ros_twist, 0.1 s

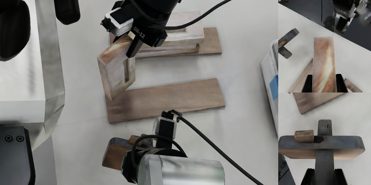R 209 -149 145, -13 28 -95, 90 -37 -23, 29. L 213 99 240, -54 -34 -77, -54 84 0, 28. Camera 161 -311 988, 7 37 -93, 98 -19 0

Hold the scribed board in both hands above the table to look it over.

right_twist: {linear: {x: 0.073, y: 0.019, z: -0.034}, angular: {x: -0.74, y: -0.48, z: 0.67}}
right_gripper: {position: 0.013}
left_twist: {linear: {x: 0.000, y: 0.000, z: 0.000}, angular: {x: 0.00, y: 0.00, z: 0.00}}
left_gripper: {position: 0.013}
